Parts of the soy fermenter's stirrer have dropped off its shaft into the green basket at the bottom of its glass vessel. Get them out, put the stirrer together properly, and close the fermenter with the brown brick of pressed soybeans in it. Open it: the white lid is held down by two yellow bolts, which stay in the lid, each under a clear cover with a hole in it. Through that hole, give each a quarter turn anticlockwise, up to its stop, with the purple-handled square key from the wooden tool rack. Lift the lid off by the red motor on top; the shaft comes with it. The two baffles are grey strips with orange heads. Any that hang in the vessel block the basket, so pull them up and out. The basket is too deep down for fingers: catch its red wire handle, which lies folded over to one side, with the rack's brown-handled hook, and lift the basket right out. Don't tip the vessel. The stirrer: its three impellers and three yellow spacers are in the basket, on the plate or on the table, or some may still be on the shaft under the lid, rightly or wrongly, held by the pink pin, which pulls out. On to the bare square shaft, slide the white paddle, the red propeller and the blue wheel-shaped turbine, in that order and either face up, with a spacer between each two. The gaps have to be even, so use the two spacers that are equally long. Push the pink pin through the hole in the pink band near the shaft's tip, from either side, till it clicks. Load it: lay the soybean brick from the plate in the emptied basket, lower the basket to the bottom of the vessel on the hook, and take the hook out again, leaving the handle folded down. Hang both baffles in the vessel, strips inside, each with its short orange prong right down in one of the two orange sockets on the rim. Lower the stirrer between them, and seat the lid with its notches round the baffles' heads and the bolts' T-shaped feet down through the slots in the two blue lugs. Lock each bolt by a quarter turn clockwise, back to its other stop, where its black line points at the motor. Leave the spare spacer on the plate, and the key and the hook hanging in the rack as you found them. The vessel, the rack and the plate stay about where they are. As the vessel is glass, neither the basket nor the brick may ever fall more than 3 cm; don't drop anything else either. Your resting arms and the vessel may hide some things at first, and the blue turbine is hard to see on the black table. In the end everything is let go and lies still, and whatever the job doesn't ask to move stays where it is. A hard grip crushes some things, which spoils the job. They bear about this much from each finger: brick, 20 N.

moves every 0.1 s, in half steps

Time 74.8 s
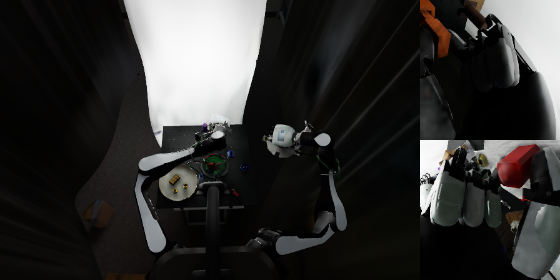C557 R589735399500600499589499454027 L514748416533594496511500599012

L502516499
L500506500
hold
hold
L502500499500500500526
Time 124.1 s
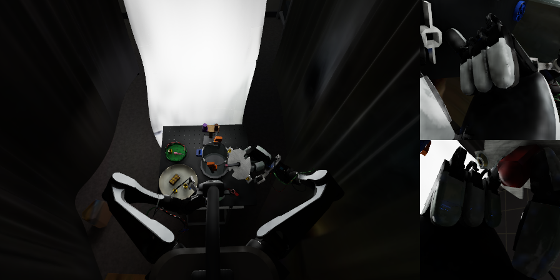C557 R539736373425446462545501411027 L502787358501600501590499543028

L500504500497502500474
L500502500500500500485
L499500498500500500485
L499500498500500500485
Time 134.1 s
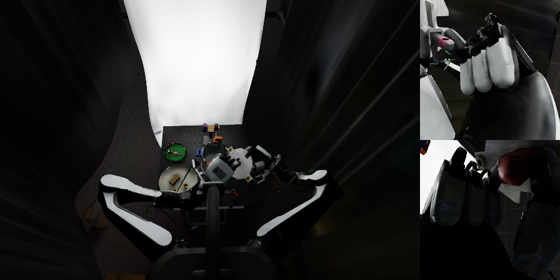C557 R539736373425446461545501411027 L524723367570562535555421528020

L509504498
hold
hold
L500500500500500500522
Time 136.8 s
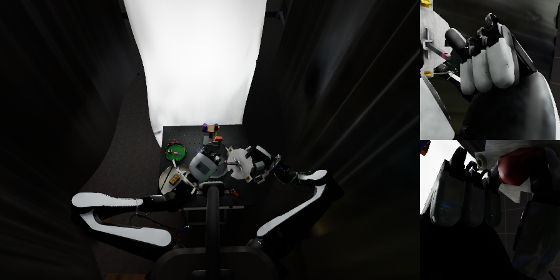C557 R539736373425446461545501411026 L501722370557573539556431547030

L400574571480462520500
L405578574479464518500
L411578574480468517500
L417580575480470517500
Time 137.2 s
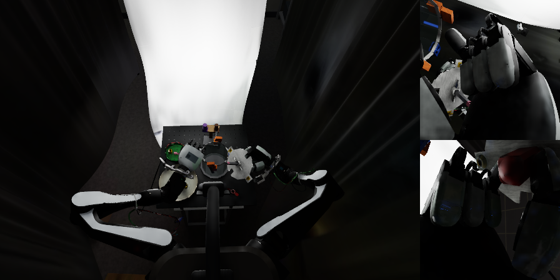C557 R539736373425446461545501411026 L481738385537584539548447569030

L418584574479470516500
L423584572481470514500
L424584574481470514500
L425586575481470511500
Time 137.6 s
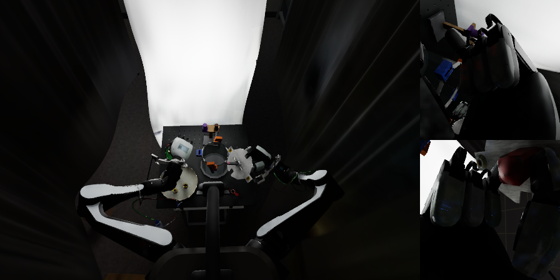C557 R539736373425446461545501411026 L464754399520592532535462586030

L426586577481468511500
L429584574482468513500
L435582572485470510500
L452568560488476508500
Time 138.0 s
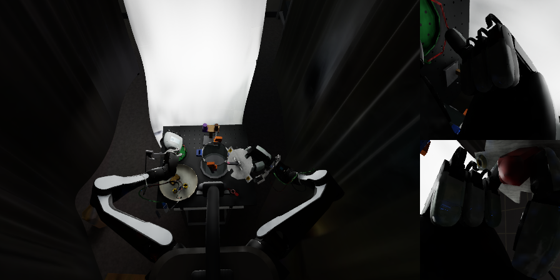C557 R539736373425446461545501411026 L448769412506597524517475595030

L463558548490480506500
L485534529495490504500
L504516510
L507506502
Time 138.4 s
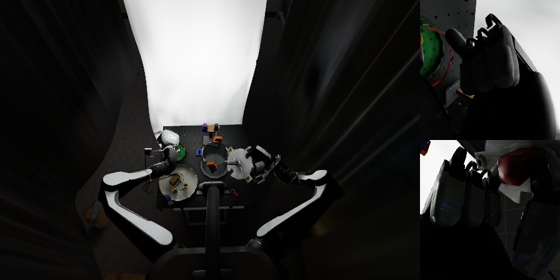C557 R539736373425446461545501411026 L444774417502598522510478597030

L504502499
hold
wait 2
L500494479493516498500
L500488457487532498500
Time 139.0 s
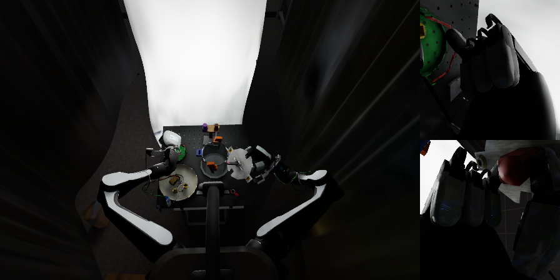C557 R539736373425446461545501411026 L446775416504598520515480597030

L491482441482540497500
L475474437482540500500
L470474447484534500500
L469478455487526501500
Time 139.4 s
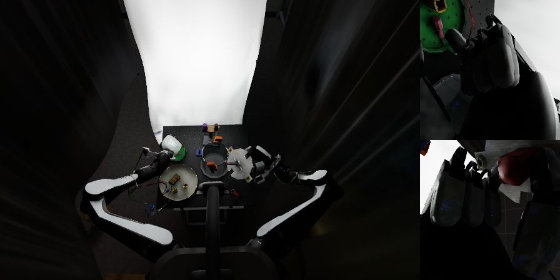C557 R539736373425446461545501411026 L448771405511599505545491589030

L473484463489520502500
L478488469491518502500
L483492478493514501500
L484494485494508502500
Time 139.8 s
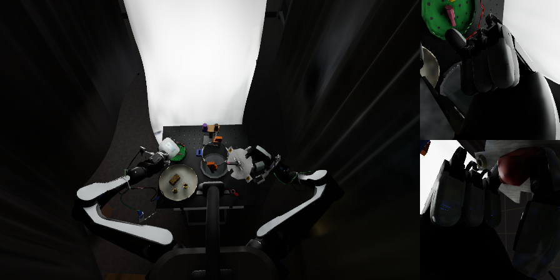C557 R539736373425446461545501411026 L447770399511599497557496582030

L490496488496506501500
L494496490497508500500
L494496490498508501500
L492496491497508503500
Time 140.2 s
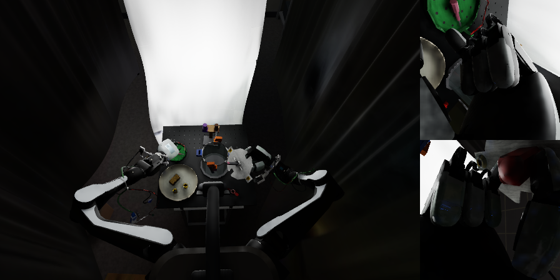C557 R539736373425446461545501411026 L447769396511599494562498579030

L494496490496508501500
L493496492497506500500
L495496494497506500500
L496496493497508500500
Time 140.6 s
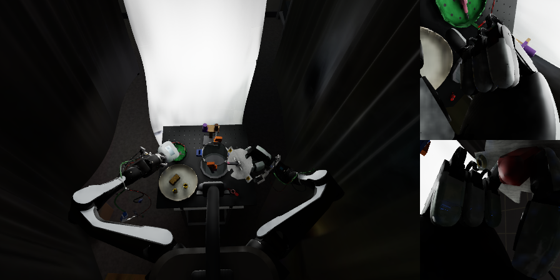C557 R539736373425446461545501411026 L447770393511599489567501574030

L495496494498508501500
L496494495500508500500
L499494490496512498500
L500496484493516498500
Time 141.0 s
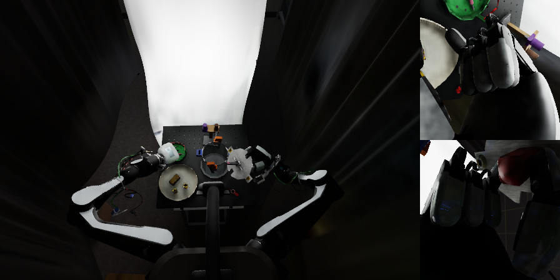C557 R539736373425446461545501411026 L448770391510598485573503568030

L500496484493520498500
L500496482493522498500
L506498476490530498500
L511502470486538496500
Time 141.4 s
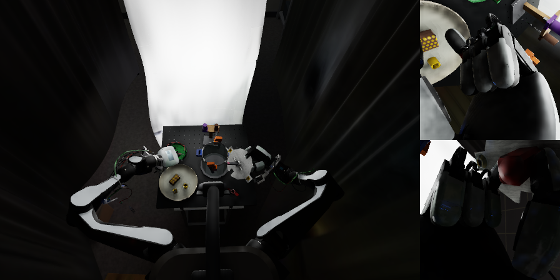C557 R539736373425446461545501411026 L448770385507597476585507553030

L518506460481550493500
L523510453478560493500
L535514449474568491500
L538516446471570491500
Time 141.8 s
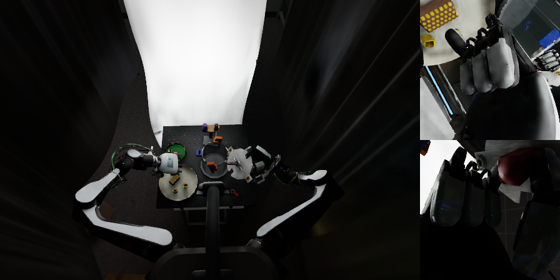C557 R539736373425446461545501411026 L451772375496591459599510513030

L541516446471570491500
L544518446471568491500
L543516455475558493500
L538514462478550493500
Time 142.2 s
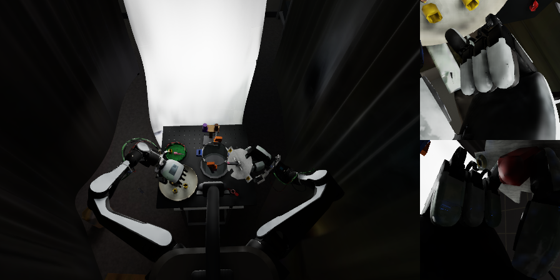C557 R539736373425446461545501411026 L456775365480583448595504470030

L529508478488530495500
L518504493496512498500
L510500502
hold
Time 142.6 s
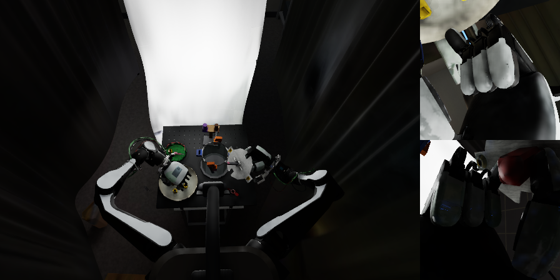C557 R539736373425446461545501411026 L459776363476581447592501461030

hold
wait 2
L502518493
L504536486497502500500
L500548484
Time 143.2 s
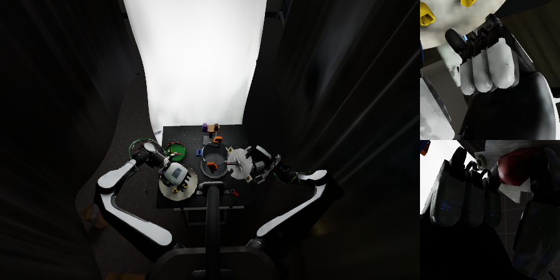C557 R539736373425446461545501411026 L459779362477582448592501461030

L501550486
L503542492
L502536493
L505522496
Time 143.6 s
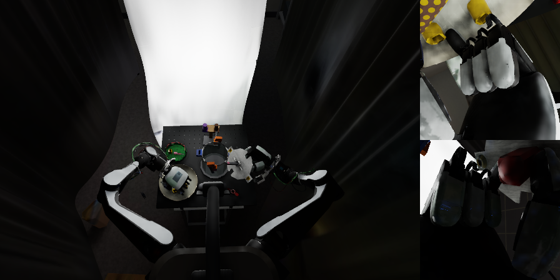C557 R539736373425446461545501411026 L459786361476581447592501460030

L503510497
L503506497
L503506497
L503506497
L503506497
L503506497
L502506499
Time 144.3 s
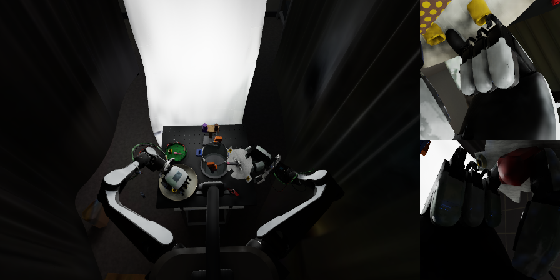C557 R539736373425446461545501411026 L459786361477581446592500461030

L500506500
L500504500
L500504500
L500504500
L498504501
L500506500
L498506501
L498504501
L500508500500500500467
L500510500500500500467
L503510500500502500481
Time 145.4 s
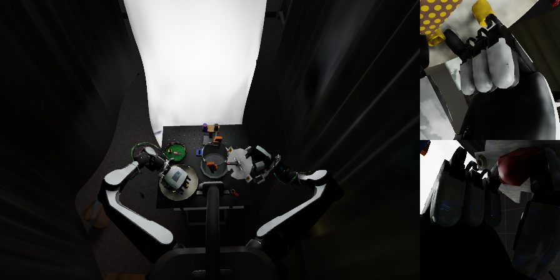C557 R539736373425446461545501411026 L458786361478581446592500462020

L504508499501502502485
L504508499501502502485
L504508499501502502485
L504508499
L504508499
L504508499
L504508499
L504508499
L504508499
L504508499
L504508499
L504508499
L503482497
L505456496
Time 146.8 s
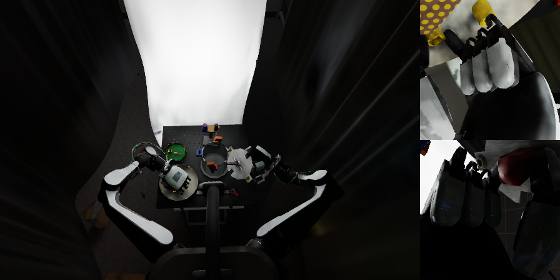C557 R539736373425446461545501411026 L458786361475580446592502460020

L514424498502500493490
L520400501504498486490
L536390505510494475490
L558386503515494466490
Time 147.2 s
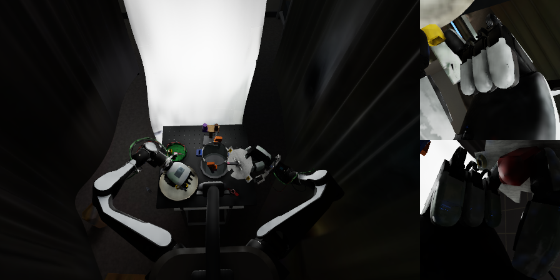C557 R539736373425446461545501411026 L466770361484584449592494461020

L568384499515494463490
L568386499515494463490
L568386499515494463490
L568388499515496463490
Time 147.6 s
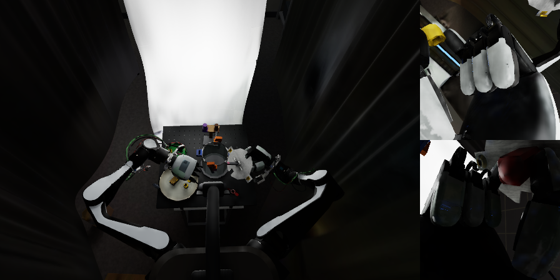C557 R539736373425446461545501411026 L482749361507590457589475462020

L570388498517496462490
L571388497515496463490
L573388495515496463490
L574390497517496462490
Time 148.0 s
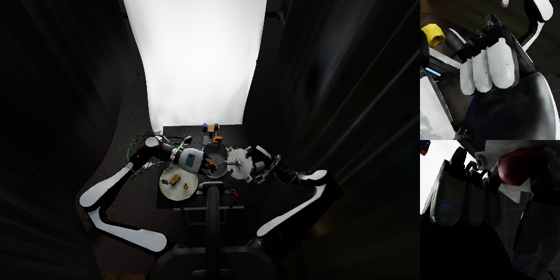C557 R539736373425446461545501411026 L497728361531589468582457461020

L567400495514496464490
L561410494511498470490
L551436498509500477490
L547458499508500482490
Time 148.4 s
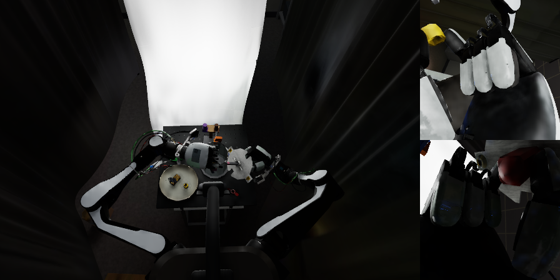C557 R539736373425446461545501411026 L508713362549584476573445460020

L541492504503502492490
L538516507
L524516503
L508506501
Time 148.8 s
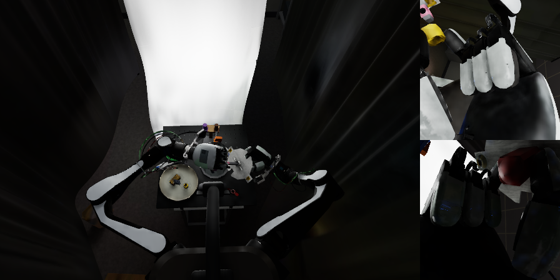C557 R539736373425446461545501411026 L515716363550583476572445458020

L499496498
L494492500
L494492500
L494494500
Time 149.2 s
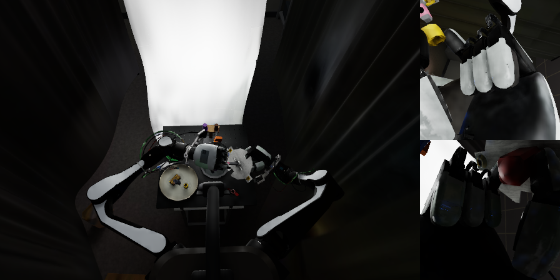C557 R539736373425446461545501411026 L516716362550583475572444458020

L497498500
hold
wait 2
L503502500497496497490
L507504502496494495490
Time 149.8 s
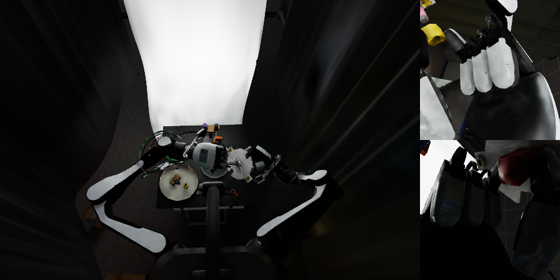C557 R539736373425446461545501411026 L516714363553581476571442460020

L507510502495492497490
L508512501496494498490
L511514501
L514516504
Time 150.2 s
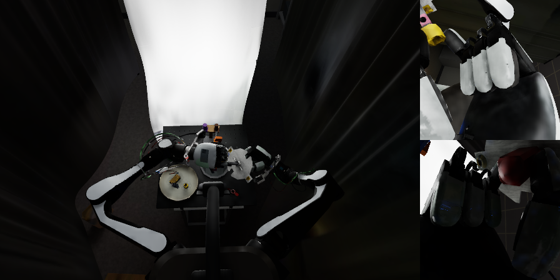C557 R539736373425446461545501411026 L517716364555580477571440464020

L525524507
L535532512
L540538513
L542540514
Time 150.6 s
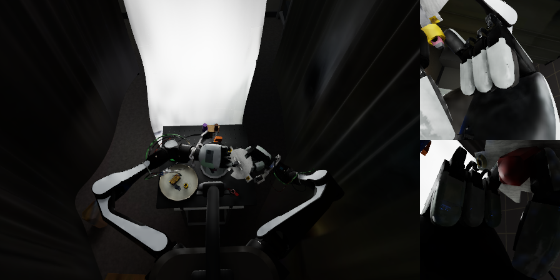C557 R539736373425446462545501411026 L521720366556580477571440463020

L528526508
L515514503
L509504498
L503502497
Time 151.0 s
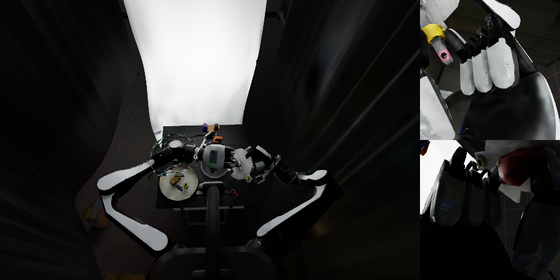C557 R539736372425446461545501411026 L525723367555580476571440463020

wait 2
L502502499500500500522
L502502499500500500522
L500500500500500500515
L500500500500500500509
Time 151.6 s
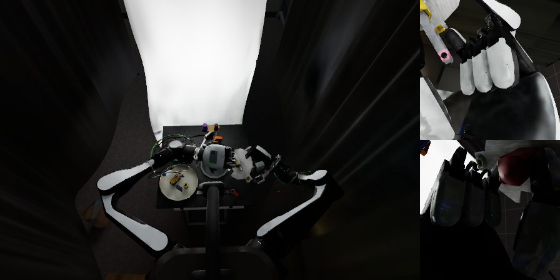C557 R539736373425446461545501411026 L525724367555580476571440463028

L500500500500500500507
L500500500500500500505
L500500500500500500505
L500500500500500500505
L486488493
L474474488
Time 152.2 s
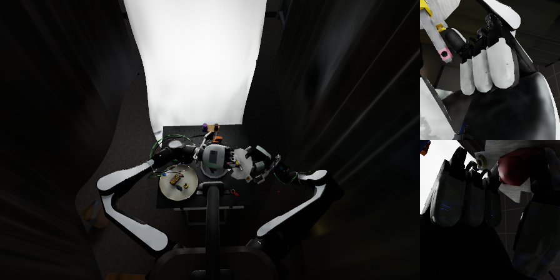C557 R539736373425446461545501411026 L524723367554580475572441464031

L458462486
L449452481
L449456484
L454460487
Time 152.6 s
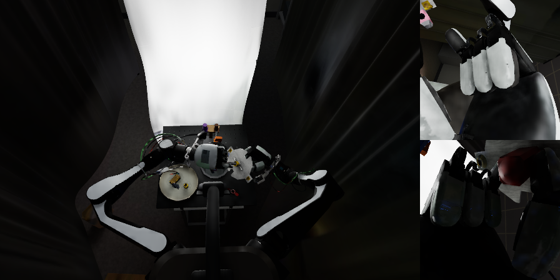C557 R539736373425446461545501411026 L516716363554580475572440464031

L470478496
L487490501
L496498501
hold
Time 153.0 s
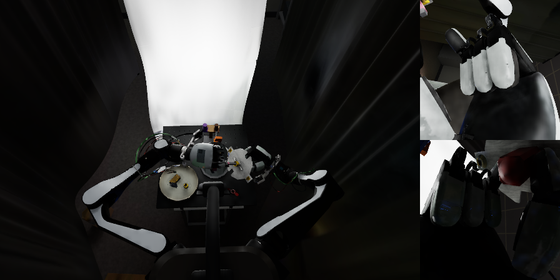C557 R539736373425446461545501411026 L513714363555580476572440464031

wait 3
L507506505483498496500
L514514507469496492500
L520528511455494491500
L525534513448494489500
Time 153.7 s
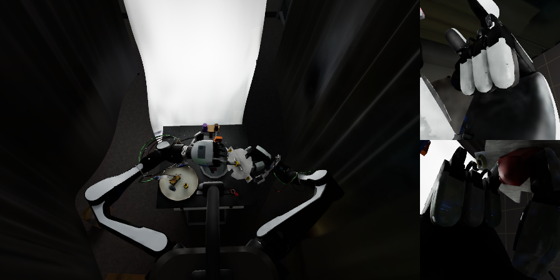C557 R539736373425446461545501411026 L516714363562568460567428482031

L526536512450494491500
L525536507454496492500
L524532506459498493500
L522528504462498493500
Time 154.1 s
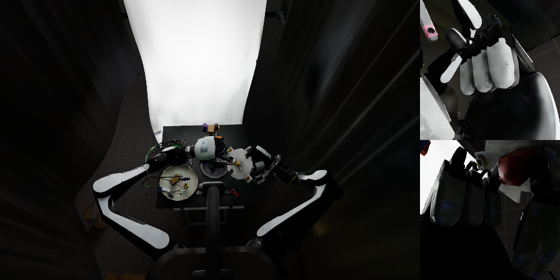C557 R539736373425446461545501411026 L520719366568548445562422508031

L520526504464498492500
L518524503467498492500
L518522503471498494500
L517518501475498495500
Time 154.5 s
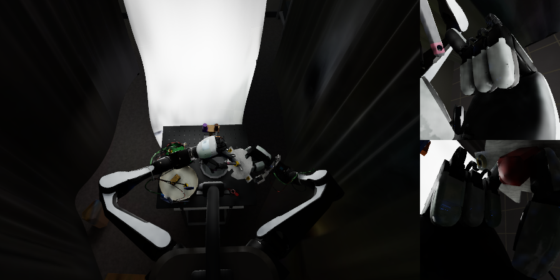C557 R539736373425446461545501411026 L523722367572530438557422527031

L510514499486500496500
L504510499
hold
hold
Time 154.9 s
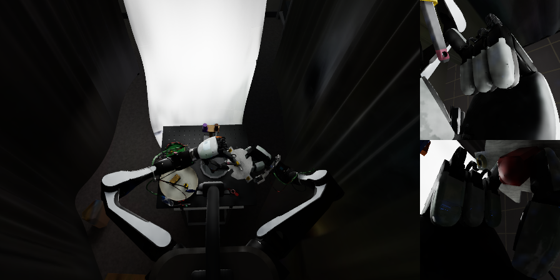C557 R539736373425446461545501411026 L524723367572527436556423530031

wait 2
L510508505
L519518510
L525524510
L528524510
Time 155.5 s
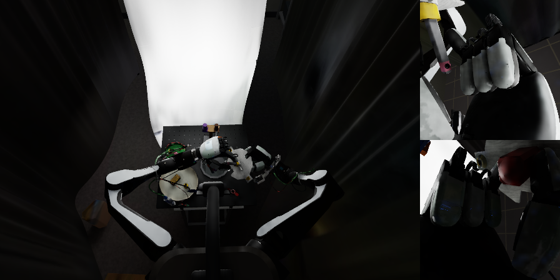C557 R539736373425446461545501411026 L527726369572527436556423531031

L529524509
L529524509
L520516504
L510506499
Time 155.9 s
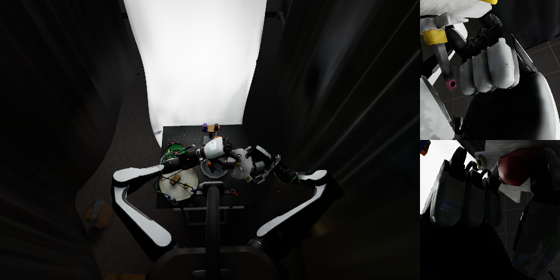C557 R539736373425446461545501411026 L531730370572527436556423531031

hold
hold
hold
L498500501500498500467
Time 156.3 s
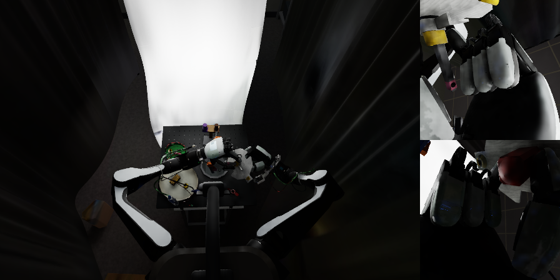C557 R539736373425446461545501411026 L531730370572527436556423531026

L500500500500498500467
L500500500500500500481
L500500500500500500487
L500500500500500500487
L500500500500500500487
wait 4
L486488493
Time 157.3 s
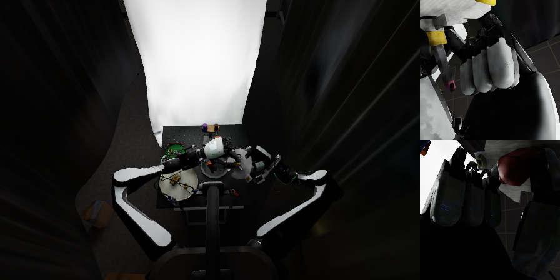C557 R539736373425446461545501411026 L531730371573526436555423531018

L473476487
L463468485
L458466486
L458466486
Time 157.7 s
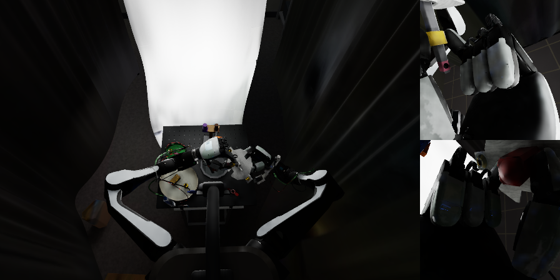C557 R539737372425446461546501411026 L525725367572526436556423532018

L458466486
L458466486
L458466486
L452472484501498504490
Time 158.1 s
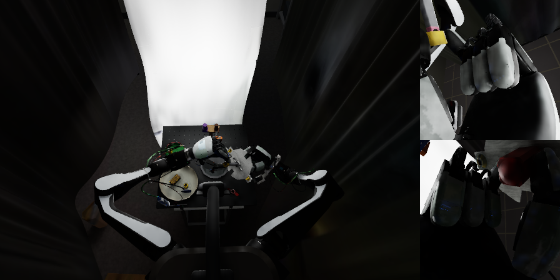C557 R539736373425446461545501411026 L518719364572526436556424532018

L446476483502500509490
L426502482506502519490
L408522485505504527490
L400558497506504534490
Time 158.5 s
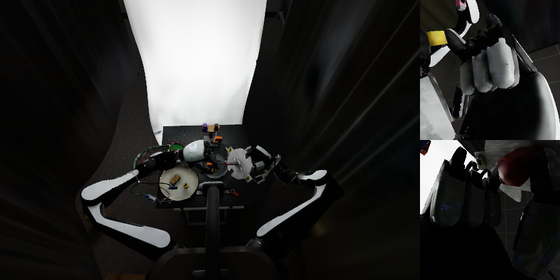C557 R539736373425446462545501411026 L505722358562538431569432525018

L400582510507504539490
L405600516504506541490
L412604515506508540490
L417604511504508539490
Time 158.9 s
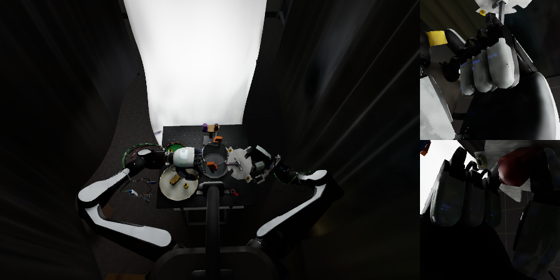C557 R539736373425446461545501411026 L489739359547555430585451518018

L419604507503510540490
L420606506501512541490
L423606506502512538490
L429604506502510536490
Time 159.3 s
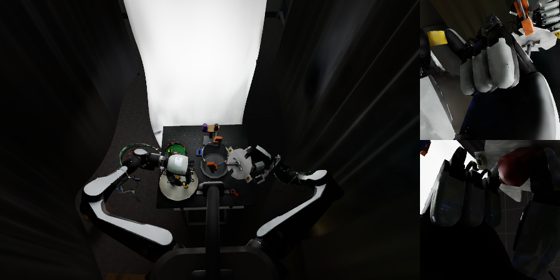C557 R539736373425446461545501411026 L471763360521568429598480509018

L432602504500510537490
L443584502501508531490
L457568503501508523490
L480536501499504511490
